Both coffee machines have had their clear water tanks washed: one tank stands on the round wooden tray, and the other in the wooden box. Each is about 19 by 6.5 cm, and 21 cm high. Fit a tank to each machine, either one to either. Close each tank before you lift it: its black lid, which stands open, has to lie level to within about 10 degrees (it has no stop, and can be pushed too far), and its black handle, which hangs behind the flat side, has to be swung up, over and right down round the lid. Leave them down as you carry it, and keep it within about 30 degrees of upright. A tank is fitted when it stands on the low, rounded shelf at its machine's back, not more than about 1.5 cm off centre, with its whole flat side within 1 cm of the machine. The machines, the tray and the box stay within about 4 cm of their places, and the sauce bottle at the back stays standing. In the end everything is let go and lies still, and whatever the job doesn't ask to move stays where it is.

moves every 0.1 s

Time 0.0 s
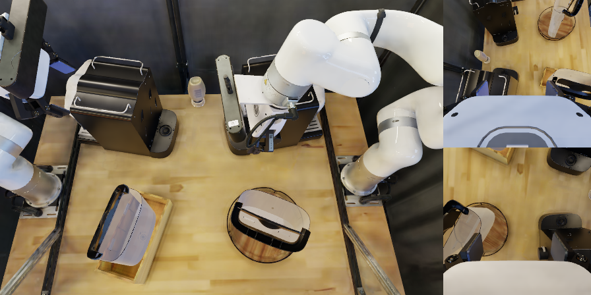C565 R515657332474597497514501401089e639607332 L424626340546588515498484599089e303621345

R501501491500502501500 L497507494500495499500
R503502483500504502500 L495513488499491499500
R505503472501505503500 L491521480500488499500
R506504467501506503500 L489526477500484498500
R507505460501506504500 L487531472500482498500
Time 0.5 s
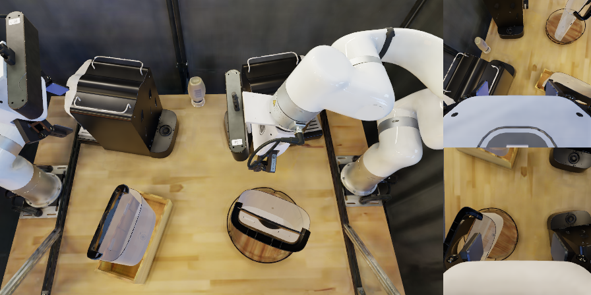C565 R517658320470595500503501400089e642608330 L420635332544587523474488596089e299623340

R508506458501507504500 L486533470500481498500
R509508455501508504500 L486535468500480499500
R508508454501508505500 L485536468500479498500
R508508456502507505500 L486535469500480498500
R508509457502507504500 L486533470500481498500
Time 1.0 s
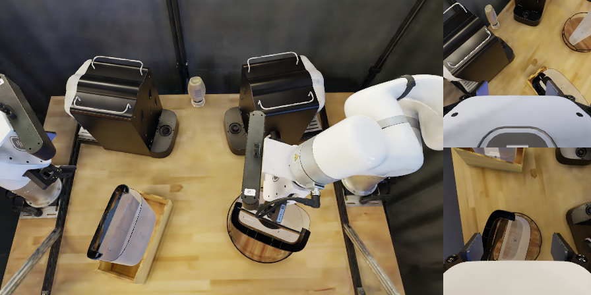C565 R521661298462592507486501401089e646610326 L413653316535586536438493578089e295625330

R507510460501507503500 L487531473500482499500
R507510462501506503500 L488529474501483499500
R506512462501506504500 L488530474501483499500
R507515460501507504500 L488531472500483499500
R508518460502507504500 L488531473500482499500
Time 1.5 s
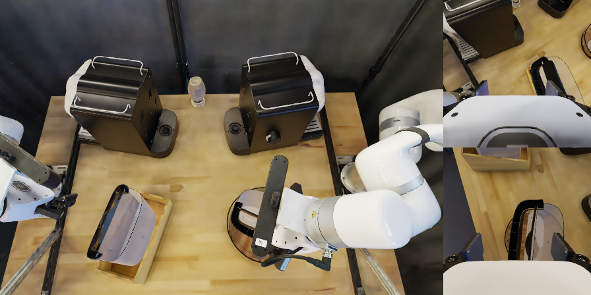C565 R524668279457589514471501404089e645610321 L406669302524587544414497551089e297624320

R507519459502506504500 L488530473500482498500
R507518462501505503500 L489527475500485498500
R507517467501504502500 L490523478500487499500
R505512476501503502500 L493516485500490500500
R504509483 L496511490501494500500
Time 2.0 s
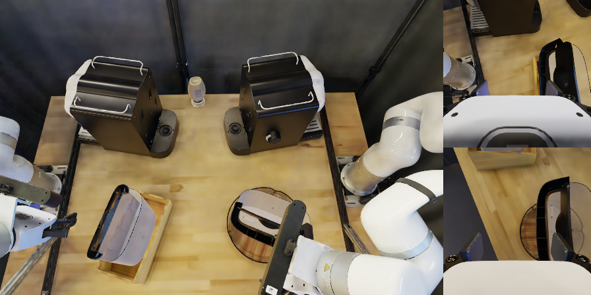C565 R526675263454587519461500408089e641610316 L402680291514587548404500528089e300622312

R501504492 L498505495
R500501497 L500502498
hold
hold
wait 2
R501507505499501500500 L505505499
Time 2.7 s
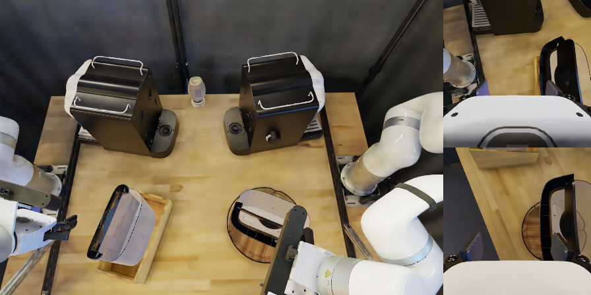C565 R527676262454587519462500408089e640610315 L402681290513586549404500526089e302621311

R501513510 L511511498499500500500
R503514518500501499500 L515513499498500501500
R503511521500501498500 L517511500
R503505525499501497500 L519507500497500502500
R504502526498501497500 L520503499496500502500
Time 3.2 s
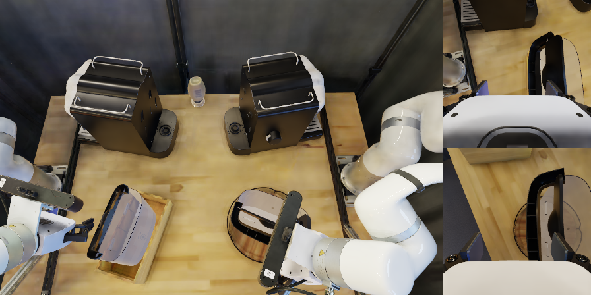C565 R528681271457589518461500408089e644611318 L411686290513588545404500527089e308617308

R506500525498502497500 L521501497496500501500
R508501524499501497500 L521502495497500501500
R507502520499501497500 L518504495497500502500
R506504518499501497500 L516506495496500502500
R505506514498500496500 L512507496496500501500
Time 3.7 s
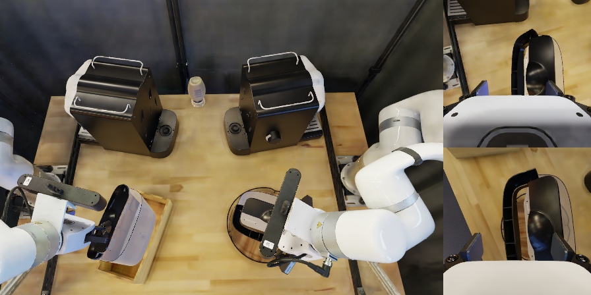C565 R532682280462591516461500408089e649612321 L420687288511591539404500526089e317613307

R504508512498500496500 L509508497496500501500
R503507509499501497500 L507507498497500501500
R502505506499501497500 L505506499497500502500
R502503504498500496500 L504504499496500502500
R502502504498500496500 L504502499495500501500
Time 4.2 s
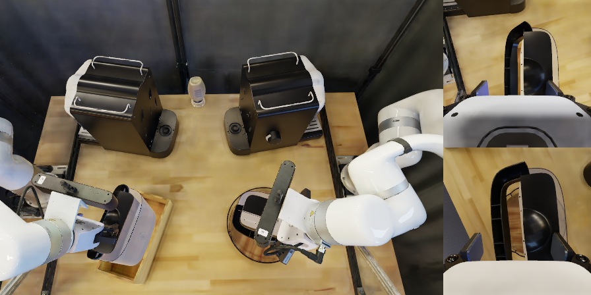C565 R533685284469594513460500408089e648611323 L424690286509594533404500527089e320611308

R498496502497500494500 L502496503494500502500
R494490500496500492500 L499491507493500503500
R492489496498500493491 L497490507489499498492
R494491493502500495491 L494491505487500493492
R497494487507499497471 L490494508486500485471
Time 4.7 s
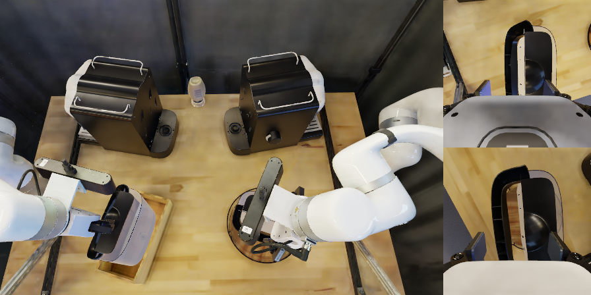C565 R532681284479597513460503409082e640608323 L422687287511598517404506528083e314613311

R497495483510499498476 L488496508485500480475
R494499481510498497468 L486503512487500482469
R490502483509498497480 L488509513488501485482
R488508485507499497478 L489520513489502487479
R488511486506498497486 L491527513490502488487
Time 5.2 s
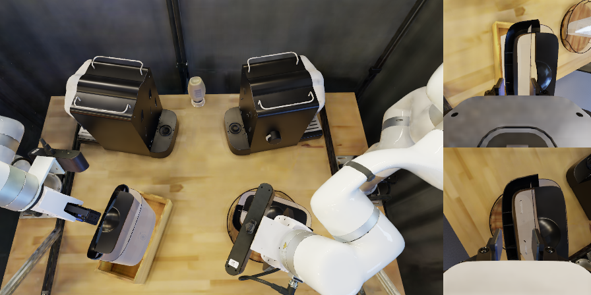C565 R526682278483593532460523412038e619605325 L417691291543590490414544525039e287635325

R494514491504498497490 L495528510494501490489
R500514493502498497500 L500524505496500491495
R502512499502499498500 L505520501498500491500
R502511500502500498500 L508519501499500492500
R502507501 L504513501500500496500
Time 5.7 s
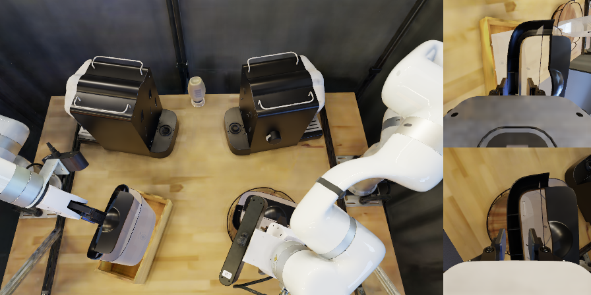C565 R526688277485592537461529413032e606605329 L419700292557581484422559521032e282645335

R502504499 L500508501
hold
hold
hold
hold
R503503499498498493500 L504506499
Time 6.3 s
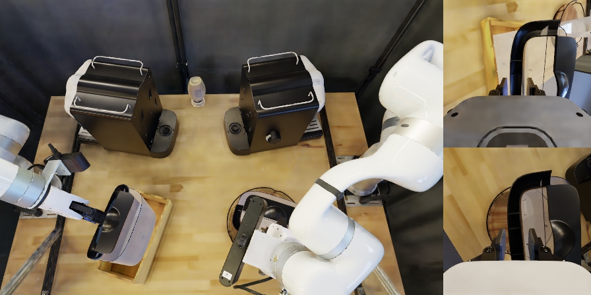C565 R526688277487592537463530412032e604606329 L420701292558580484423560521032e283643335

R507506498496496486500 L507512498
R504510500495498485500 L504515499
R502512502496501487500 L502512499
R501514503497502490500 L503507499500500501481
R501515503497502493500 L503505499500500501481
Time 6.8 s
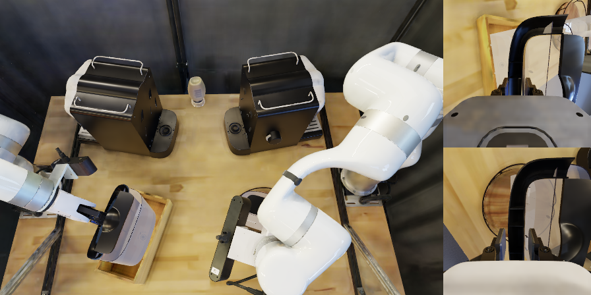C565 R528694278507595530471531410032e594608333 L422705291557580484422559521024e289633334

R501511503498501496500 L501503500500500501487
R500507503 L500502501500500501493
R501505502500500500481 L498501501501500505493
R501504503500501500481 L496500502503500509493
R501502503501501500487 L494497502504500514490e505492473
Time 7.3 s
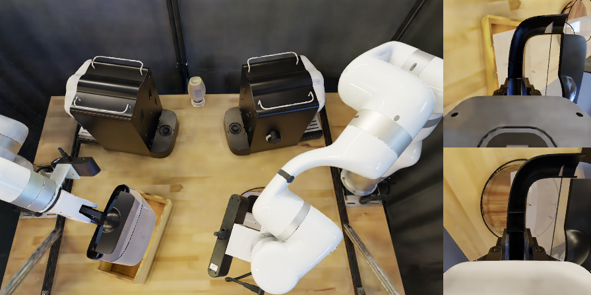C565 R529697279510595529470531410020e595608333 L421705291550586486417551523021e291630329

R500501501500500500494 L493496502504500517490e512485470
R499498499494500502494 L494493501505499520490
R499495497488500504494 L493492501506499522490
R500492499482500507490 L495491501506500524490
R500490499478501509490 L495490501506500525490
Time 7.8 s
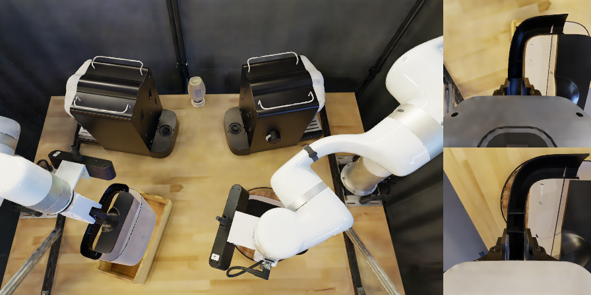C565 R528694274504600503471504404020e613605327 L417701292513599497405513527021e306618317

R499489507478503512504 L497489500506499526490
R498487508475503511500 L498489499506500526490
R499487512474504509490 L500489498505500525490
R499487511473503509490 L500489497505500525490
R500489510477503508504 L502490497505501524490
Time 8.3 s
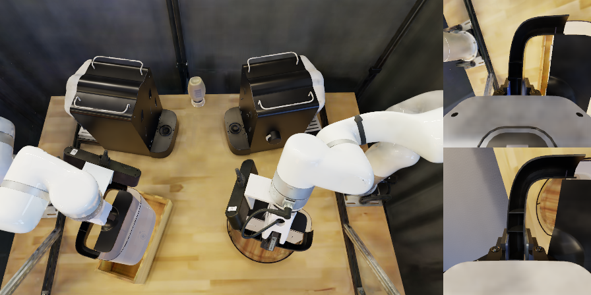C565 R528686274486589456474454415020e639608322 L415695293467594509409466524021e338605316

R500492510481503506500 L504491497505501522490
R500496504491501502514 L503493497504500518490
R499499502500501499509 L504495496502500515490
R500500497506500498515 L501497498501501508514
R499500498511500496509 L499500499499501501508
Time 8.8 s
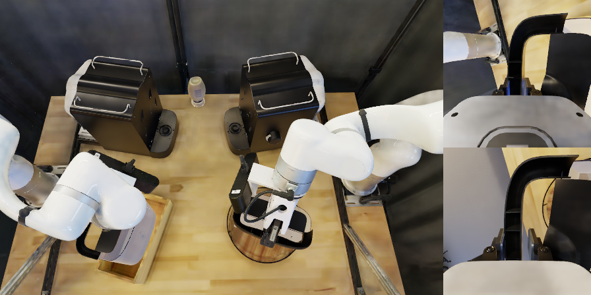C565 R528685276484586452473449418033e642609323 L416691293445583515420444522026e359604320

R499499497514499495510 L497500500498500493514
R499498497515499496505 L497500501497500488508
R500499498515499496505 L497500503497499484510
R500499498516499495500 L498501503496499483506
R500499498517499494500 L498501504496499481505
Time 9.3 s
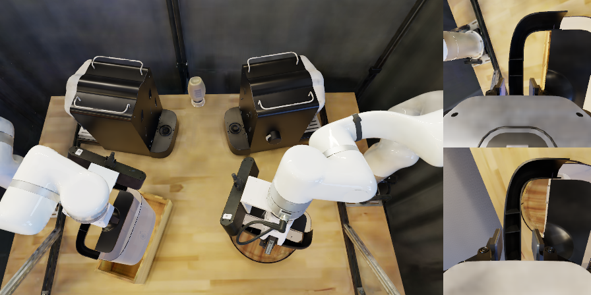C565 R528686278493598480468479407041e633607321 L416692292468594507409467526040e338605316

R500498497517498494500 L499502504496499480500
R500500497519499494500 L499503504496499478500
R500501497521499493500 L499503503495499477500
R501502494520497492500 L499503503494499475500
R501502493518497492500 L501504504493499474500
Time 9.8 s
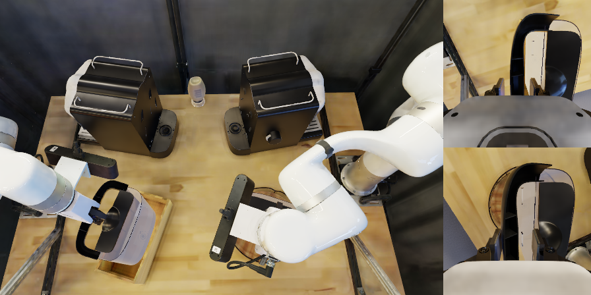C565 R528686281504598522467522408042e611606327 L417693291510599496404511527042e307617315

R502503491514498492500 L500505505494499476500e445542517
R502504491511498492500 L500505504495499479500
R500504498511499494500 L502504502496500482500
R498504502511501495500 L503504502496500484500
R498503502509501496500 L502504502497500488500
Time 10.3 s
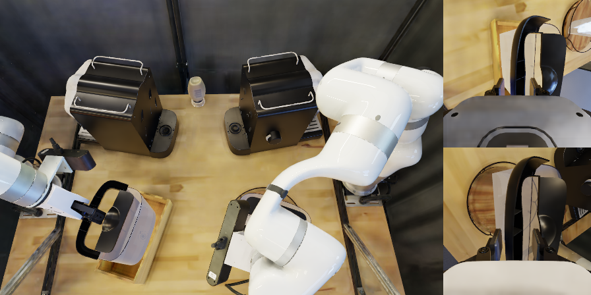C565 R530687280513589543472545415042e584613332 L419694291542590488413543524042e287635323

R498503501506500497500 L501504503499500491500
R499501501503501498500 L500502501499500496500
L499502501
hold
hold
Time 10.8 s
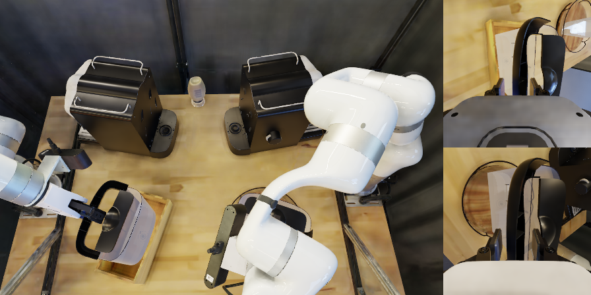C565 R529688280516586548473550418042e579616330 L419695292548587486417550523042e284640326

hold
R500503501500500500489 L503502501501499500490
R500505501500501501489 L507503501501498499490
R500498503499501501493 L506497500501499501493
R500491504498500501500 L503491499
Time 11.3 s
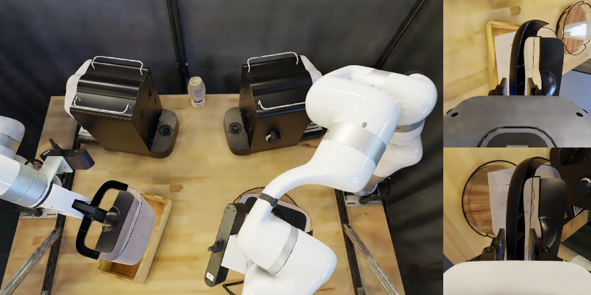C565 R529688281516587546472549417032e582614330 L420695292548587488416549523033e287636324

R501485506495500502508 L506483497501500504508
R503483508494500502508 L508481497502500506508
R504482513492501504521 L515480495502500509521
R506485515489500505517 L518481494502500512517
R507487521488500507527 L522486493503500515526
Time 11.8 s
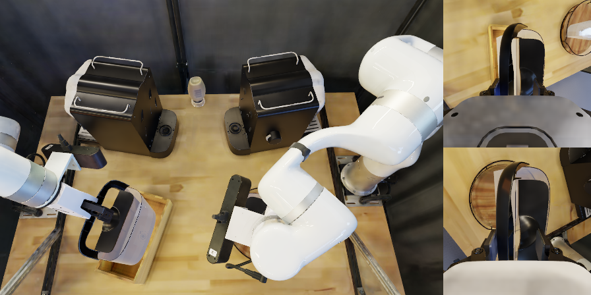C565 R531680285513595527472530409055e603607332 L426687291533594493409534524056e300622316

R510491523487501508519 L525489492504500517518
R508494531489503510526 L527494490504500518525
R506495537487504509517 L529496489503501517517
R508501538488504506515 L529502488503501515515
R510505536490504504507 L530505488502501512507
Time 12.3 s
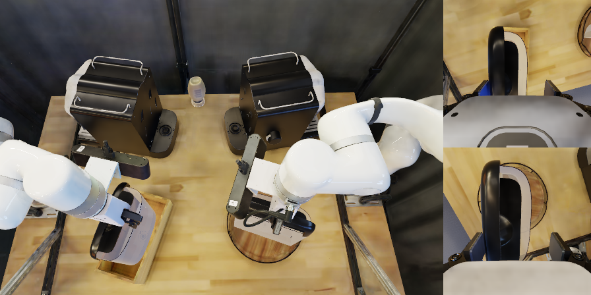C565 R535678296501600505470505405085e637609316 L438684288506600500403506525085e330606313

R510508530494503502500 L527508488501501507500
R508508527 L525508490
R507511521 L520511492
R507514519 L518515493
R506516515 L513516495
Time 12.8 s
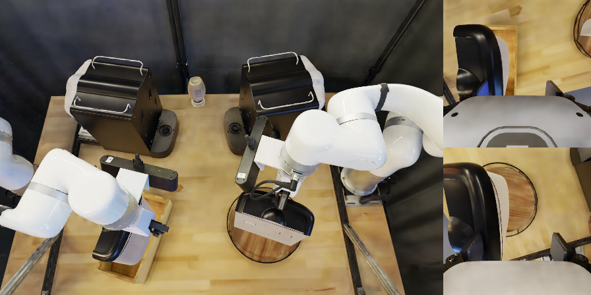C565 R538684308499600499468499405088e645612315 L450689284501600501403501525088e350603317

R505515511 L510515496
R504511506 L506511498
R502508504 L502508499
R500502501 L500503500
R500498500 L498500500
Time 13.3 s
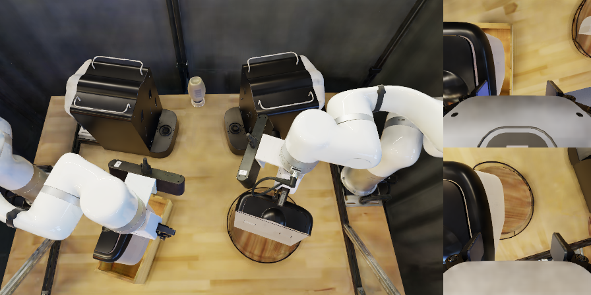C565 R540688311499600499467499405088e646612315 L453693283501600501403501526089e354603318

R499489497 L495492501
R498482494 L493484502
R493485484 L486484505
R490491476 L477490507
R491497474 L474496509
